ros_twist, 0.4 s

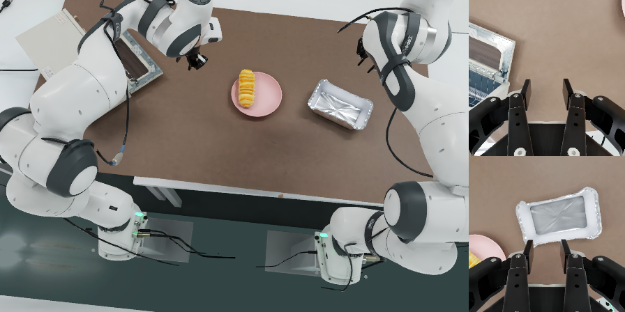R 502 -372 288, 9 8 -99, -56 -82 -12, 35. L 478 208 242, 9 23 -97, -42 -87 -24, 44. Camera -145 -10 1166, 32 2 -95, 10 -99 1

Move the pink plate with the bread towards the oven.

right_twist: {linear: {x: -0.023, y: 0.010, z: -0.047}, angular: {x: 0.05, y: -0.07, z: -0.47}}
right_gripper: {position: 0.034}
left_twist: {linear: {x: -0.029, y: -0.128, z: -0.044}, angular: {x: 0.13, y: -0.18, z: -0.43}}
left_gripper: {position: 0.044}
